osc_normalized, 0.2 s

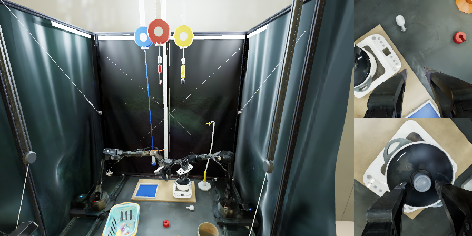R 235 -148 128, 21 18 -96, 72 -69 3, 42. L 104 -36 218, -27 -50 -82, -86 51 -3, 26. Camera -999 -168 1026, 96 6 -28, 6 -100 1

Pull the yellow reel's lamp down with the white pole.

[-0.026, -0.022, 0.144, 0.000, 0.000, 0.000, -0.41, 0.000, 0.000, 0.000, 0.000, 0.000, 0.000, 0.13]
